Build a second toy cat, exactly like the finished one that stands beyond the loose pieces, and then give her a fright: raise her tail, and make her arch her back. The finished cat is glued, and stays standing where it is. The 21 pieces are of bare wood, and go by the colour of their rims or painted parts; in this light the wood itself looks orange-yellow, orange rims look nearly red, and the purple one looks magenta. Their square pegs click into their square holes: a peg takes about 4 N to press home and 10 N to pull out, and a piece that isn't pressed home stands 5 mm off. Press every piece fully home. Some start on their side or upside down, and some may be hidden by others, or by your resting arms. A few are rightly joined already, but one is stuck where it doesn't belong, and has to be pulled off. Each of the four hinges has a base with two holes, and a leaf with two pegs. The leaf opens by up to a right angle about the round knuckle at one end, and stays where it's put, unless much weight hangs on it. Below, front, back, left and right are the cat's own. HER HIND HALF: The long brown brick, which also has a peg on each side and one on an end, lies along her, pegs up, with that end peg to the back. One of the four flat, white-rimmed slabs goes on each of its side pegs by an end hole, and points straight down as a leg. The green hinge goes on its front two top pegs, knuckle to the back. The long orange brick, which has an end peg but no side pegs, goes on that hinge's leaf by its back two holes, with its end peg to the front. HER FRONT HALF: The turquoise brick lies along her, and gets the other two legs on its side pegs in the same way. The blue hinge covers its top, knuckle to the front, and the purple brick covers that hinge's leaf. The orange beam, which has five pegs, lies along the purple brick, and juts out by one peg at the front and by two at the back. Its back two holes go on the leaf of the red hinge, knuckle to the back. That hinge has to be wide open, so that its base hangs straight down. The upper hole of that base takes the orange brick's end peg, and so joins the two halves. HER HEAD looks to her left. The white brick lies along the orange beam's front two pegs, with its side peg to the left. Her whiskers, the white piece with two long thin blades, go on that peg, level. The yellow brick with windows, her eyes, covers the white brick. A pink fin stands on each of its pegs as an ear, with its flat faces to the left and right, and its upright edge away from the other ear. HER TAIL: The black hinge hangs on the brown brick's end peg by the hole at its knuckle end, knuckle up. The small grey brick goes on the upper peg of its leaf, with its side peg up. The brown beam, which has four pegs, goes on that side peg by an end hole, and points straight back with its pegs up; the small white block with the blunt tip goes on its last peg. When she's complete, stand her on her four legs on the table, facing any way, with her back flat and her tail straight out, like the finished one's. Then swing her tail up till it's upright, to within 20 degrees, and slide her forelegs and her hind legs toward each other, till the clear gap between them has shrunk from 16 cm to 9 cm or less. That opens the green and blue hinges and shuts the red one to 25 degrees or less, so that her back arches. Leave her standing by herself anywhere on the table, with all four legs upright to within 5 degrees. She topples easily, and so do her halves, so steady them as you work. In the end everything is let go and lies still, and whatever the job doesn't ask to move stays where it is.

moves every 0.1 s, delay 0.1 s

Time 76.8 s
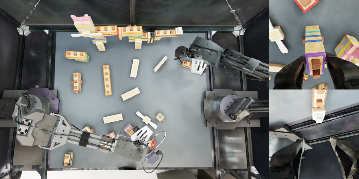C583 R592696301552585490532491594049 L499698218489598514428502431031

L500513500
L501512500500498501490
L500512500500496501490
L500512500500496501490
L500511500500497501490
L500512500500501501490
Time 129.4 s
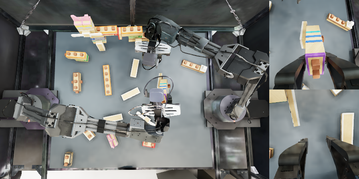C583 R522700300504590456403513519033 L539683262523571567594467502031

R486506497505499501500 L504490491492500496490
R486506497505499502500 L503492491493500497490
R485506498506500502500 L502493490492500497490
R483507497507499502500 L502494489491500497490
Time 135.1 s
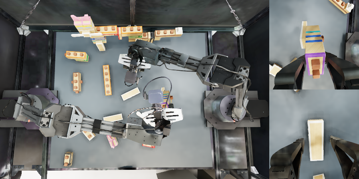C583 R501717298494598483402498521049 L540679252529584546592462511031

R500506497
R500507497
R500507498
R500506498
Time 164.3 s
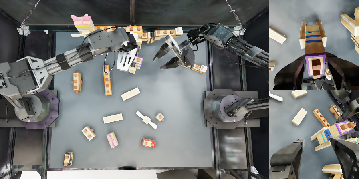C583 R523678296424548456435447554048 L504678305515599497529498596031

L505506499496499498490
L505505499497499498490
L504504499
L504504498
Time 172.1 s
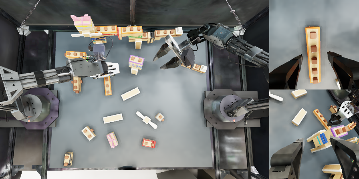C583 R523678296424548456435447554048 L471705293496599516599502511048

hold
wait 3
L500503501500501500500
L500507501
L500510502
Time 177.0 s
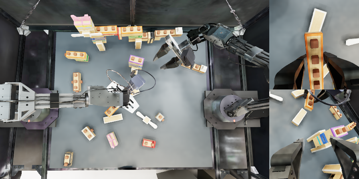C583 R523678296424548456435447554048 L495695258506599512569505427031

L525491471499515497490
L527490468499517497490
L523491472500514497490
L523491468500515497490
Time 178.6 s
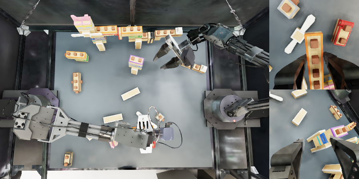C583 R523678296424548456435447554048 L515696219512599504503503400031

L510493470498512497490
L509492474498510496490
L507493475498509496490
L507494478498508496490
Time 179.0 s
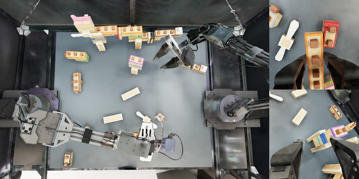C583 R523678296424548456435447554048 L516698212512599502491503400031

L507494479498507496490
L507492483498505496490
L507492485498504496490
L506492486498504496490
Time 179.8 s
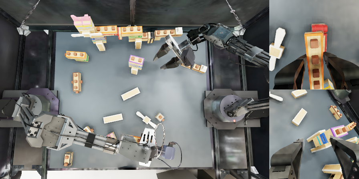C583 R523678296424548456435447554048 L517703206513599500481503402031

L505489489498502496490
L504488490498502497490
L504488491499502497490
L504488491499502497490
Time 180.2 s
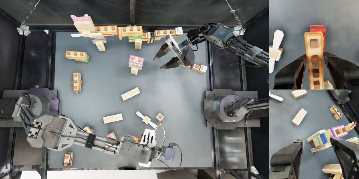C583 R523678296424548456435447554048 L517703205514599500480503402031

L503490492499501497490
L502492496
L502494499
L502494501
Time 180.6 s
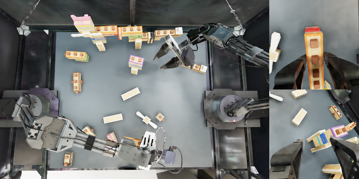C583 R523678296424548456435447554048 L518702203515599499479503402031

L502494501
L502494501
L502494501
L501496500
L500498500
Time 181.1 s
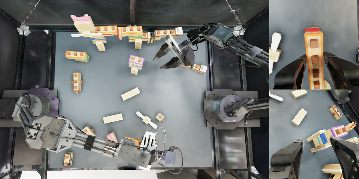C583 R523678296424548456435447554048 L518701203516599499479503402031

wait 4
L500501501
L499502501
L499504501
L499506501
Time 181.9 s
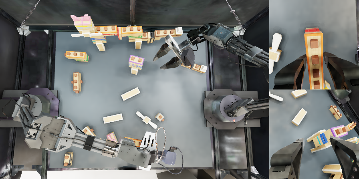C583 R523678296424548456435447554048 L518700203517599499479502402031

L498508502
L497509501
L497508501
L497506501
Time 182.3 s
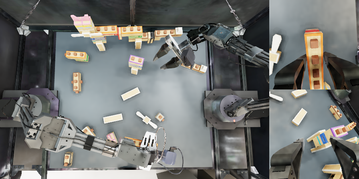C583 R523678296424548456435447554048 L519701203518598498479502402031

L497506501
L497506501
L497506501
L498505501
L498504501
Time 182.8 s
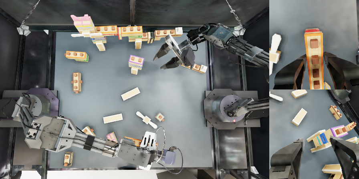C583 R523678296424548456435447554048 L518701203517598499479502402031

L498504501
L499503501
hold
hold
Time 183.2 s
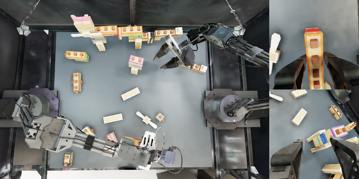C583 R523678296424548456435447554048 L518702203517599499479502402031

L500503501
L501504501
L501506501
L500506501
L500508501
L499509501
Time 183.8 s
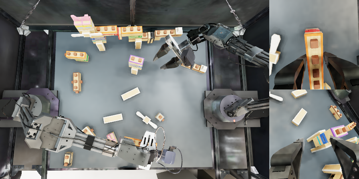C583 R523678296424548456435447554048 L518702203517598499479502402031

L499508501
L499506501
L499506501
L499506501
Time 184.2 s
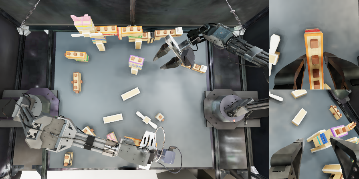C583 R523678296424548456435447554048 L518703203517598499478502402031

L499505501
L500504501
L500504501
L500504501
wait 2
L500501501
L501504501
L501506501
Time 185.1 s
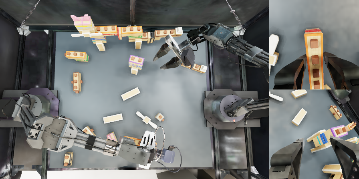C583 R523678296424548456435447554048 L518705203517599499478503402031

L500508501
L499511501
L499512501
L498514501
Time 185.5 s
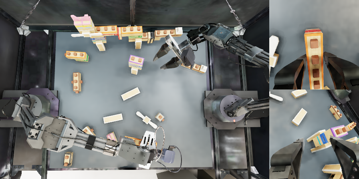C583 R523678296424548456435447554048 L518705203518598499478502402031

L498515501
L498516501500500503490
L497516501
L497517502
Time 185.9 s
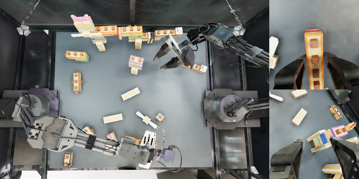C583 R523678296424548456435447554048 L519706203518598498479502402031

L497516501
L497515502
L497515501
L497511501
L497507502
L497503502501500502490
L497500502
L497501501
L498501501
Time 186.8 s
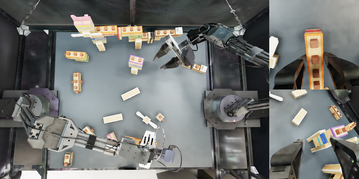C583 R523678296424548456435447554048 L519706203517599498479502402031

hold
hold
L499502500
hold
hold
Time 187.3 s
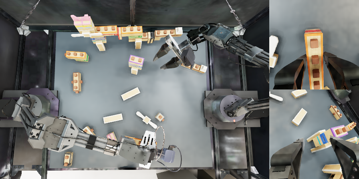C583 R523678296424548456435447554048 L518706203517599499479502402031

hold
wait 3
R500499497496501501500
R501494489487502503500
R502486479474503506500
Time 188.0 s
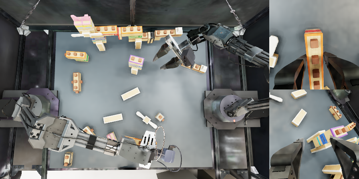C583 R523678295424547456435447554048 L518706203516599499479502402031

R505477474462505510500
R507468477455507514500
R510460485453508517500
R513457496455508519500
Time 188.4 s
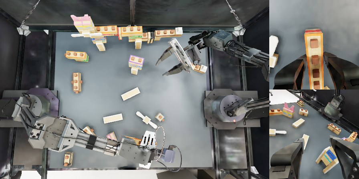C583 R524670288418519446443466575048 L518706203516599499479502402031

R516460504461508519500
R516467509470508516500
R513479509480506511500
R507490505490503506500
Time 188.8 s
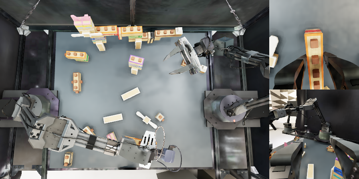C583 R529655289414476456456494589048 L518706203516599499479502402031

R503498501496501502500
hold
R501502499
R501502499
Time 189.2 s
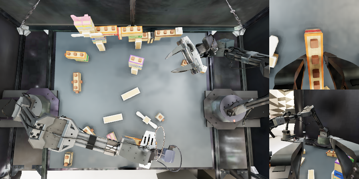C583 R531652290414468460458499591048 L518706203516599499479502402031

R501502499
hold
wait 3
L500492502499500497490
L502484504498500495490
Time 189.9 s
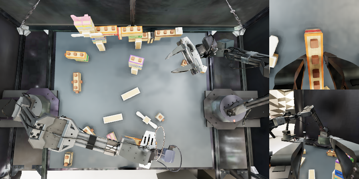C583 R531652290414468461458500591048 L518706203516599499479502402031

L503476507496499493490
L505468510495499490490
L508461513495499486490
L509457513494499483490
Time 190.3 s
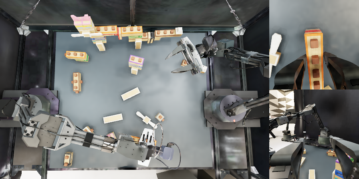C583 R531652290414468460458500591048 L518704206521598496480500402031

L507457514493499480490
L506458516492498479490
L506459520493497477490
L505462522493496476490
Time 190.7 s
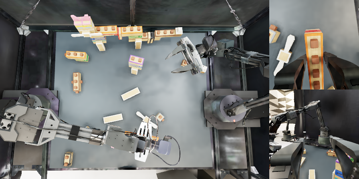C583 R531652290414468460458500591048 L519695211539592490482497402031

L506464523494496475490
L506465523494496475490
L509467523496496474490
L512469525496495474490
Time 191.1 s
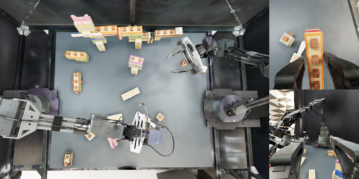C583 R531652290414468460458500591048 L520688220561578487486495401031

L515471525497494475490
L517470527498493475490
L517471527499493475490
L517470528499493475490
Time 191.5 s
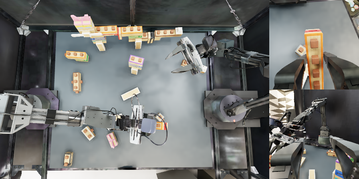C583 R531652290414468460458500591048 L524684229580559490492495400031

L515468531500492474490
L513470532501491475490
L509471534502491476490
L506474534502491477490
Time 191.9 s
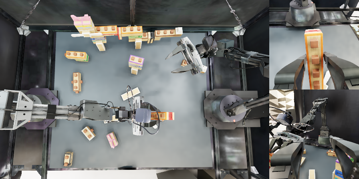C583 R531652290414468460458500591048 L529677239594534499500496400031

L501476535503491478490
L497477536504491478490
L493476535505490478490
L490475535506490479490
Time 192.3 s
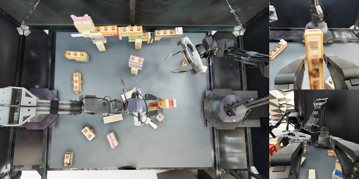C583 R531652290414468460458500591048 L529671251599509511511498401031

L486474534506489479490
L483475533506489480490
L480477531507489481490
L479478530507490481490
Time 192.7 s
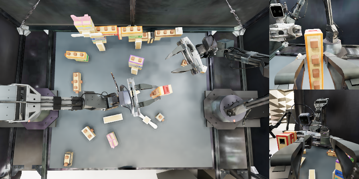C583 R531652290414468460458500591048 L525664262596485523524501403031

L479481527507490482490
L481482525507490484490
L487488515505494490490
L492491512505495491490
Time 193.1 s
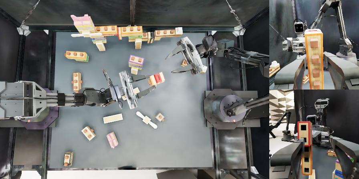C583 R531652290414468460458500591048 L520659272588465532535502406031

L494493513505494490490
L498494514505494490490
L503492513504495490490
L504493510503496493490
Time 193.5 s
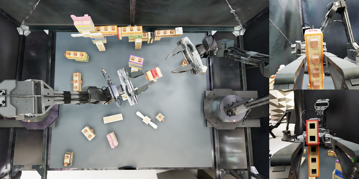C583 R531652290414468460458500591048 L519660276583456536541503409031

L505493506503498494490
L505493504502498495490
L505494504502498495490
L505494503502499495490
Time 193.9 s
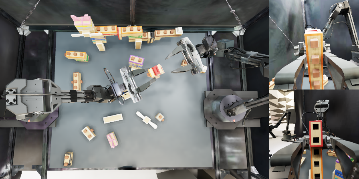C583 R531652290414468460458500591048 L521661279580452537544503410031

L505494504502499495490
L503493503502499496490
L501491501502499497490
L500490499501500497490
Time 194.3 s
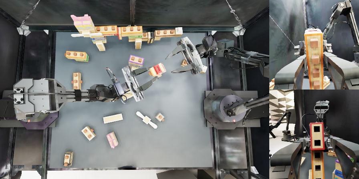C583 R531652290414468460458500591048 L523662280578450538545503411031

L500491499
L499492499
L499491499
L499492499
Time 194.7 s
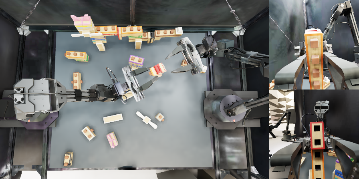C583 R531652290414468460458500591048 L523661280578450538545503411031

L500494499
L500495499
L500496499
L499496499
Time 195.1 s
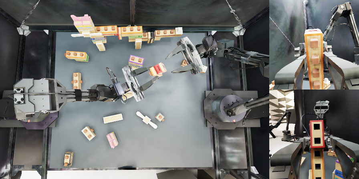C583 R531652290414468460458500591048 L523660280577449537545503411031

L499496499
L499496499
L500498499
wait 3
R497499499
R495499498499500500500
R494499498
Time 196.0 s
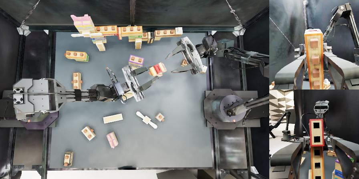C583 R531652290414468461458500591048 L523660280577448537545503411031

R493499497
R493498497499500500500
R493498497
R494499497
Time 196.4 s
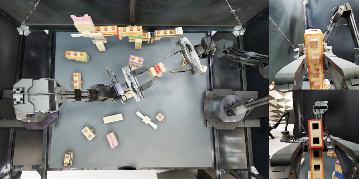C583 R529652290413467462459501591048 L523660280577448537545503411031

R495499496
R495498496
R495498497
R495497496
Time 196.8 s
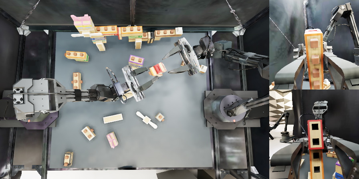C583 R528652290413467462460501591048 L523660280577448537545503411031

R495497496
R495496496
R496496497
R496496497
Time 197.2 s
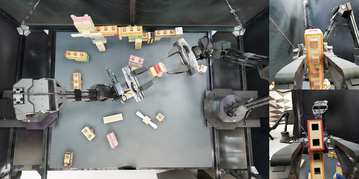C583 R527652289413467462460502591048 L523660280577448537545503411031

R496495497
R495495496
R495495496
R495494497
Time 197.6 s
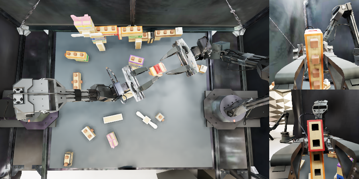C583 R526652289413467463460503591048 L523660280577448537545503411031

R495494497
R496494497
R498494497
R498494498
